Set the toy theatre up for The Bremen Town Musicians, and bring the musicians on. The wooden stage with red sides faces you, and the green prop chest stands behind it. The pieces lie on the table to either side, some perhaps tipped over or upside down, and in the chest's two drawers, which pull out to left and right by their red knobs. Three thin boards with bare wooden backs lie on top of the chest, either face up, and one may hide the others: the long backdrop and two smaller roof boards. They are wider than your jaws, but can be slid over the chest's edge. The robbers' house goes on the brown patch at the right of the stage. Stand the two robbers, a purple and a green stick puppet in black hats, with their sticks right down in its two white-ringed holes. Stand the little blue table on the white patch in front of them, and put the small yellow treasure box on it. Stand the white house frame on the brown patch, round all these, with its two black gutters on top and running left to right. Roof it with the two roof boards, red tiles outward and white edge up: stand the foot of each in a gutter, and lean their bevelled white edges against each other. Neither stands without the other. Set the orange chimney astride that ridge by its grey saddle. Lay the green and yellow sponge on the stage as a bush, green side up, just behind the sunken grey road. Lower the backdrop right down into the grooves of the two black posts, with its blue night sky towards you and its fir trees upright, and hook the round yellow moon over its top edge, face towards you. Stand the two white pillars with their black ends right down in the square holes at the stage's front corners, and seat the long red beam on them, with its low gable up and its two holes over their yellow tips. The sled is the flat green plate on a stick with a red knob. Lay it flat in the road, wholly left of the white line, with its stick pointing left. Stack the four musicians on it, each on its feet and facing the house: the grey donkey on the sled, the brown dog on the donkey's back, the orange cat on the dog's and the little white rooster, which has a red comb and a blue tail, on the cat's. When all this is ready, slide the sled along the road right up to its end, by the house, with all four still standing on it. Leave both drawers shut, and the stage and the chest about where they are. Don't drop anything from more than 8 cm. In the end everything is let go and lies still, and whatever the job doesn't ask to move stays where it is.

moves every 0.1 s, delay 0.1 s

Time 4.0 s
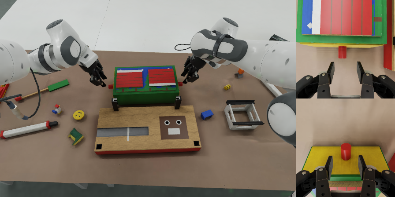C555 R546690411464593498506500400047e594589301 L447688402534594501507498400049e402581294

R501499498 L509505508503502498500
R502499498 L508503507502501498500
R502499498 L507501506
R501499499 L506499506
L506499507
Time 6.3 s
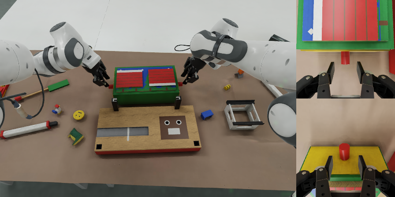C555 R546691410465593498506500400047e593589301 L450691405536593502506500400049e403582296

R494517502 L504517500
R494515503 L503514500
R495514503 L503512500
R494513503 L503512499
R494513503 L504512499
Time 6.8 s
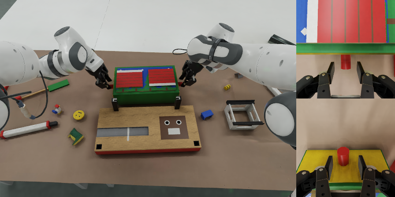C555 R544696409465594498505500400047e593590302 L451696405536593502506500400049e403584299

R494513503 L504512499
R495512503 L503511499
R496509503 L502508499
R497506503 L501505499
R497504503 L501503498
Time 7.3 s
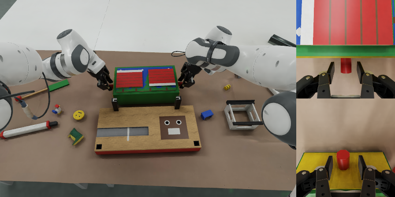C555 R543698409465594498505500400047e592591303 L452699405536593502506500400049e404585300

R497504503 L501502498
R497503503 L501502498
R498503503 L501502498
R498502502 L501502498
R498500502
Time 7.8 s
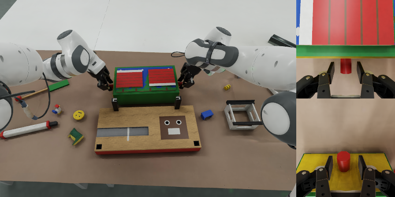C555 R543700410465594498505500400047e592592303 L453700405536593502506500400049e404585300

R499499502
R499498502
R500498502
R500499502
hold
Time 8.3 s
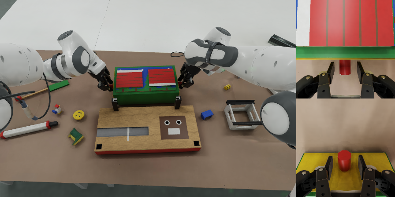C555 R542699410465594498505500400047e592592304 L453700405536593502506500400049e404585300

hold
hold
hold
hold
hold
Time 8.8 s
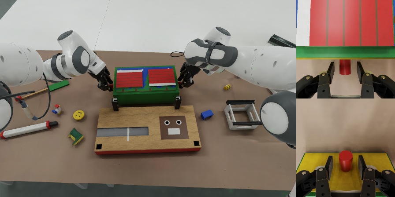C555 R542700410465593498506500400047e592592304 L453700405536593502506500400049e404585300

hold
hold
hold
hold
R501499499499500500460 L500499500500500500460
R501499499499500500460 L500499500500500500460
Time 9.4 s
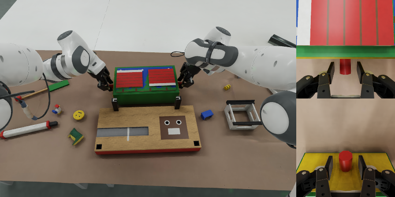C555 R542700410464593498506500400047e592592304 L453700405536593502506500400048e404585300

R501499500500500500460 L500499500500500500460
R500500500500500500468 L500499500500500500470
R500500500500500500477 L500499500500501500478
R500500500500500500477 L500499500500500500478
R500500500500500500477 L500499500500500500478
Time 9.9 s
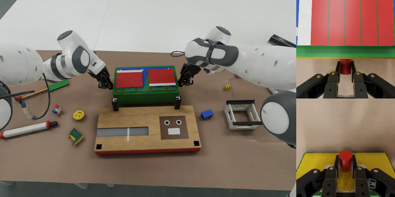C555 R543699410464593498506500400023e592592304 L453700405536593502506500400023e403585300

L500499500
L500499500
L500499500
L500499500
R506500500 L494499499
R512500501 L488499499
R526500502 L474499497
R538500503 L461499496
R548500504 L451499495
R553500504 L446499494
R554501503 L446500493
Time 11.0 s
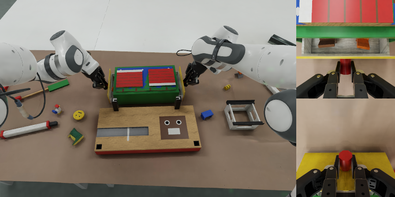C555 R551699411463593497506499400023e595592304 L444700405537593502506500400023e401584299

R550501502 L450500493
R537501500 L463500494
R531501500 L469500494
R526501499 L474500495
R524501499 L476500495
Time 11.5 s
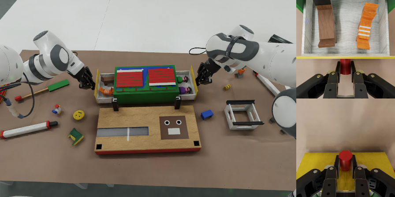C555 R566699412463593496506499400023e600592304 L430700404537593502506500400023e397583298

R524501499 L477500495
R522501499 L479500495
R519501498 L481500495
R518501498 L483500496
R517501498 L484500496
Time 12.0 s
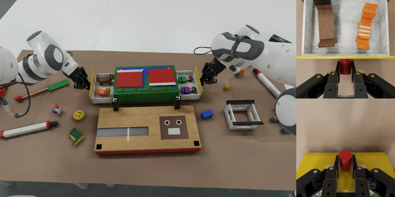C555 R571699413463593497506499400023e602592304 L424700404537593502506500400023e396583297

R517501498 L484500496
R516501498 L485500496
R513501498 L487500496
R510501498 L490500496
R508501498 L492500496
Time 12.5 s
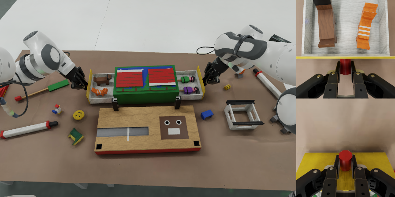C555 R575699413463593497506499400023e602592304 L421700404537593502506500400023e395583297

R507501498 L494500496
R507501498 L495500496
R505501498 L497500496
R503501497 L499500497
R500501497 L501500497
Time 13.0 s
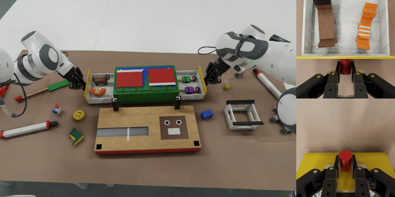C555 R577699413463593497506499400023e603592304 L418700403537593502506500400023e395582296

R499501497 L502500497
R498501497 L503500497
R498501496 L503500497
R498501496 L503500498
R498501496 L503500498
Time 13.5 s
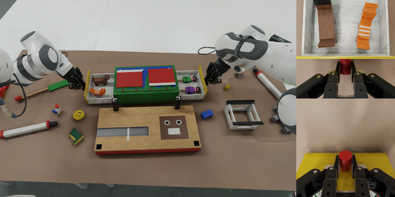C555 R577699413464593498506501400023e602591303 L418700403536593502506500400023e395582296

R498501497 L503500499
R498501497 L503500499
R498501498 L502500500
R498501498 L502500500
R498501498
R499501498
R499501498
R499501498
R499501498
R499501498
R499501498
R499501498499500501521 L500500500500500500522
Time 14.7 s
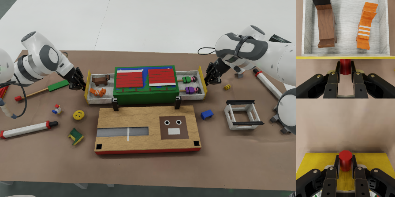C555 R577699413464593499506501400023e602591303 L419700403536593502506500400023e395582296

R499501498499500501521 L500500500500500500522
R499501498499500500521 L500500500500500500522
R500499502500501500514 L499499501500500500513
R501496508 L498498503
R502494510503502500500 L497497503
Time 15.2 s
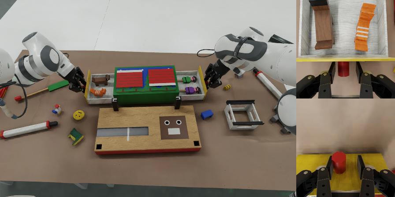C555 R576701410464593495507497400044e602591303 L420700402536593502505500400045e395582296

R502494510503502500500 L497498503
R502494510503502500500 L497499503
R501495508 L497499503
R501496505 L497500502
R500498503 L497500502
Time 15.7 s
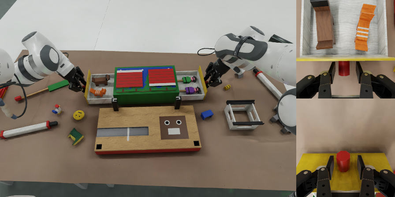C555 R576700412464593498505500400044e602591303 L419700402536593502505500400045e395582295

L498500502
R506488501 L493487502
R512475501 L489474501
R527463501 L474462499
R540454499 L461455496
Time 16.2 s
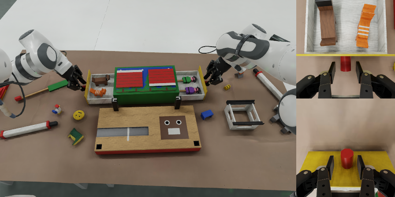C555 R578696413464593499504501400044e603590302 L417696403537593502506500400045e395581294

R551452499 L450453494
R556454499 L445455493
R541470498498496499500 L460470494500503502500
R524486497499495499500 L477486496500503502500
R509499497499495498500 L493499498500503502500
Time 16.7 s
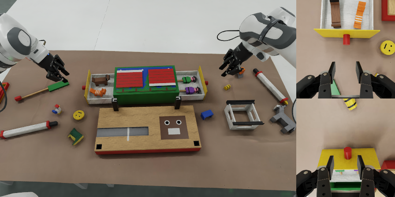C555 R594679414463593500501501400044e607587298 L401679402537593503508500400045e392578288

R502506496499495498500 L501505499500503501500
R501507496498495498500 L502506499500503501500
R501507496498495498500 L502506499500503501500
R502506497499496498500 L501506500500503501500
R503505500499497498500 L501506500
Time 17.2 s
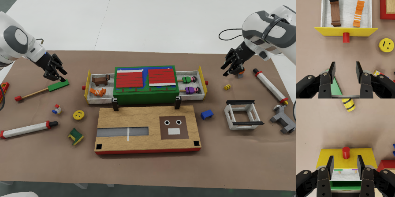C555 R595679413462593499503500400044e607587298 L400679402537593503507501400045e392577287

R503503501 L500505501
R502501502 L500504501
R502500502 L500502502
R501499502 L499500502
L499499502
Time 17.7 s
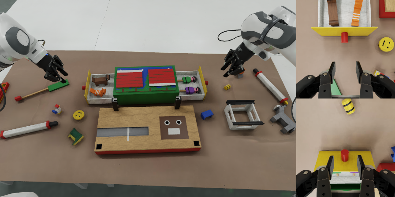C555 R595680413464593497506499400044e608587299 L400680401537593502505500400045e392578288

L499499502
L499499502
L499499502
L499499502
L499499502
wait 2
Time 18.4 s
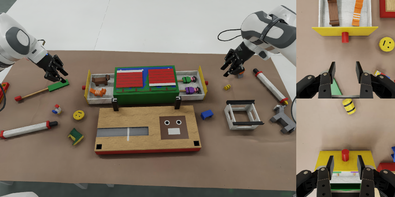C555 R595680414464593497506499400044e607588299 L400680401537593502505500400045e392578288

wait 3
R485500494500501499510
R471500489500501498510
R458500485501501497509
R464500485501502497500
R463498482502502496500
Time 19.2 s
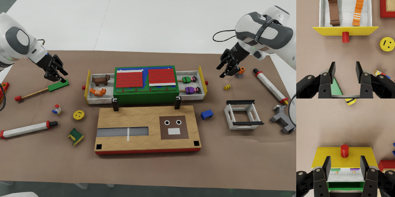C555 R588680413465593496507499400054e605587299 L400680402537593503505501400045e392578288

R464497479502503496500
R460496477502503495500
R469497479501503496500
R468503479501503496500
R468509480502503496500
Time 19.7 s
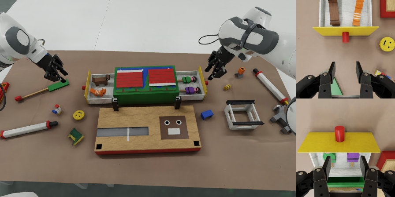C555 R573680409469595496507498400054e600584296 L400680402537593503505501400045e392578288

R467514480502503496500
R472513482502503496500
R477515484502503497500
R485515487502503498500
R490515489502503498500
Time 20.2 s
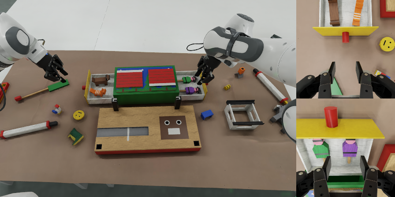C555 R562686405472596497507498400054e597584294 L400680402537593503505501400045e392578288

R492514490502503498500
R492512492501503498500
R492510493501502499500
R493509495
R494510496502502499500
